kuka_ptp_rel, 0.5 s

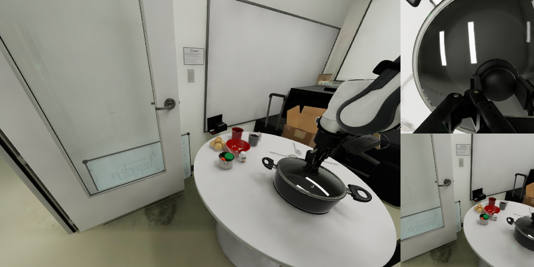R joints 13 36 -8 -133 27 169 -6, 490 12 154, 0 0 -100, 22 97 0, 45. Camera 410 657 537, 72 -51 -47, -57 -82 1

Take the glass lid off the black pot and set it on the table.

PTP_REL {A1 4.10, A2 -6.77, A3 -4.50, A4 -2.89, A5 -1.85, A6 -4.29, A7 2.01}
GRIP(5.4)
